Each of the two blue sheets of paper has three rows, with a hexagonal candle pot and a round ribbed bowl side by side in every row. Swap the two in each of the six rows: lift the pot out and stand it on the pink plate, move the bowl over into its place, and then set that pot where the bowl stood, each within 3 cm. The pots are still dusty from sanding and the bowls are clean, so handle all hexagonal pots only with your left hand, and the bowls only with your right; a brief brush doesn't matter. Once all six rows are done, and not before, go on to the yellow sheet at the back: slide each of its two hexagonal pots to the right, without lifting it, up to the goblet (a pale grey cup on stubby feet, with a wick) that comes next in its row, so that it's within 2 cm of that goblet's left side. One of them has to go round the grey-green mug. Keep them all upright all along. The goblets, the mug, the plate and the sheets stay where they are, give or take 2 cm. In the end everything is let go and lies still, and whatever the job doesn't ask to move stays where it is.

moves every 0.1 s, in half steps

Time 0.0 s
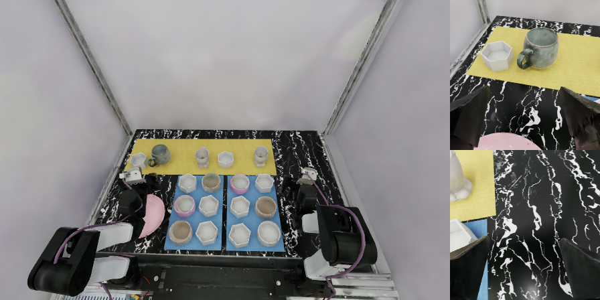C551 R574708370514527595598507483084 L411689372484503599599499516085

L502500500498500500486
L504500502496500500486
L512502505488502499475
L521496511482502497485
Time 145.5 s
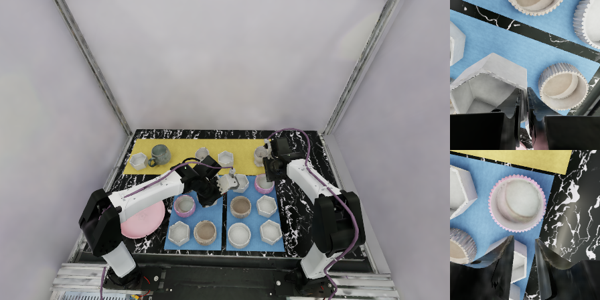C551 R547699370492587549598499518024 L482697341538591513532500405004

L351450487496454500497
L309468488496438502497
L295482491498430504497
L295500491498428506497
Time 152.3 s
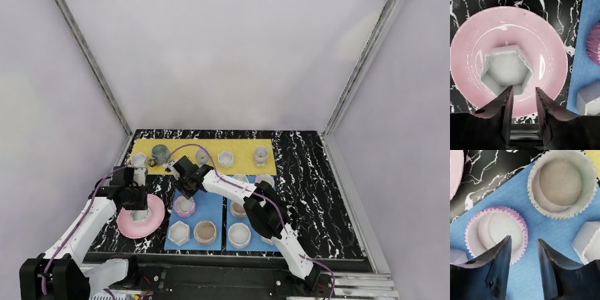C551 R454707360452581535558499582030 L413702342502589545600499496024

R498496498
R500496498
R500496498
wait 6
R500506500
R500514500
R502542498502500504500
R500566500504500506500
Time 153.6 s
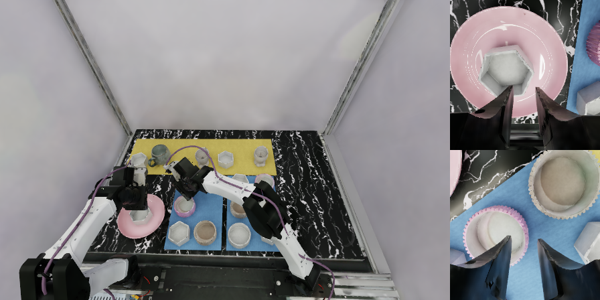C551 R455711359453581534558500582030 L413702342502589545600499496024

R498562500506500508500
R488534509509500512500
R479504517511500514500
R481494517509500512500
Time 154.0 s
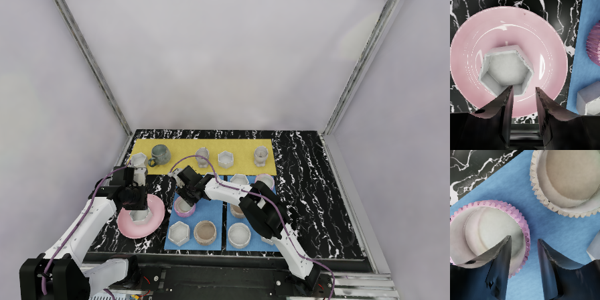C551 R456719358451580535558500582030 L413702342502589545600499496024

R485494513506500508500
R492500508504500504500
R494504504502500502470
R496504504502500502470
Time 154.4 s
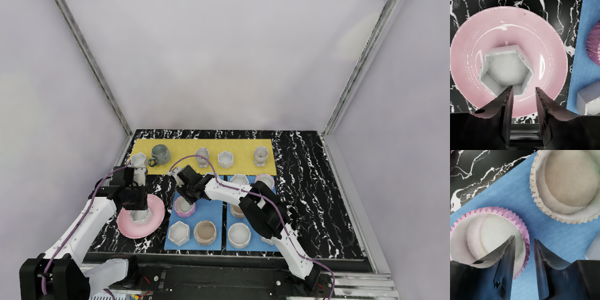C551 R455718359450579536557499582014 L413702342502589545600499496024

R498504504502500502480
R498506502500500502494
R498506502500500502494
R498506502500500502494
R498506502
R498504502
R498492502
R498480502
R500442502502502504494
R500402502502502506494
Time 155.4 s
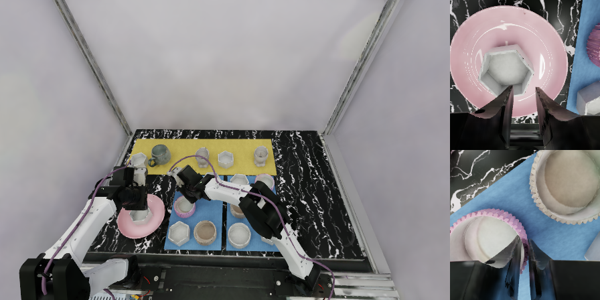C551 R455718359450579536557499582007 L413702342502589545600499496024

R528372501504504508494
R552342504509508514494
R596346506513514517494
R638378504513520517494
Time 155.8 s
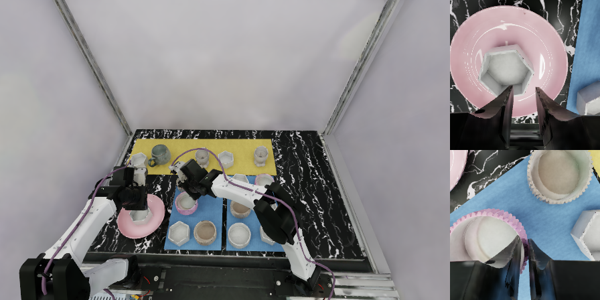C551 R462702356448576538559499581007 L413702342502589545600499496024

R649448509508522510494
R625496516504522506494
R567540519502512502494
R525564517500506498494
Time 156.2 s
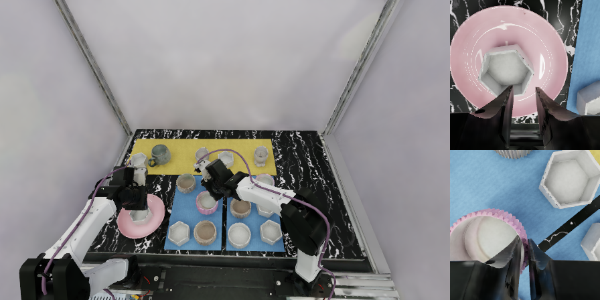C551 R482703356453577543566500575007 L413702342502589545600499496024

R499560518500502500494
R489560523500502500494
R493546520
R497526516
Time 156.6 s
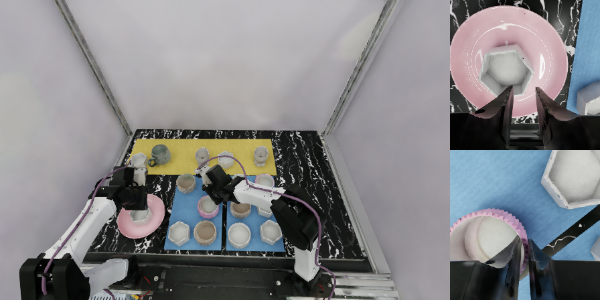C551 R482714356455579541566500575007 L413702342502589545600499496024

R497504516
R495494516
R497496514
R499496514
